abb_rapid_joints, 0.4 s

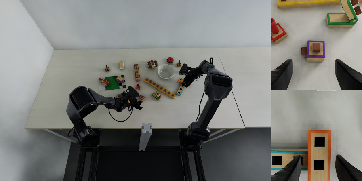R joints -10 120 -75 24 47 -91, 406 -332 38, 15 24 -96, 87 -49 2, 48. L joints -54 102 -32 -18 -21 10, 249 15 53, 49 -49 -72, -70 -71 0, 62. Camera -170 16 934, 48 1 -88, 2 -100 0
T_ROB_R: MoveAbsJ [-10.3,120.0,-74.7,24.0,46.9,-90.6], vmax, fine, tool0;
T_ROB_R: g_MoveTo 48.3;
T_ROB_L: MoveAbsJ [-54.5,102.2,-31.7,-17.5,-21.1,9.5], vmax, fine, tool0;
T_ROB_L: g_MoveTo 62.3;

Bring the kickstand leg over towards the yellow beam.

T_ROB_R: MoveAbsJ [-10.0,110.6,-73.4,24.9,49.8,-86.0], vmax, fine, tool0;
T_ROB_R: g_MoveTo 49.2;
T_ROB_L: g_MoveTo 62.5;
